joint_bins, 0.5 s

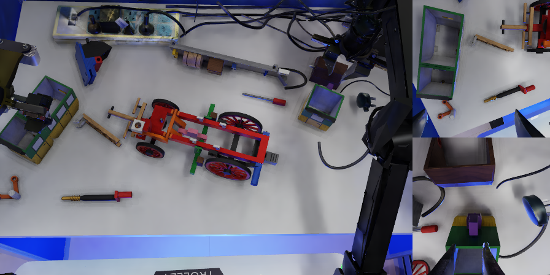R joints -5 136 137 -92 -2 22, 447 -339 111, -6 3 -100, -46 -89 0, 28. L joints 1 87 88 -78 12 18, 308 275 207, 18 -21 -96, -32 -94 14, 86. Camera -4 10 856, 38 -7 -92, -4 -100 6

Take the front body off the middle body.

128 127 127 129 128 128 82 132 155 117 147 108 152 251
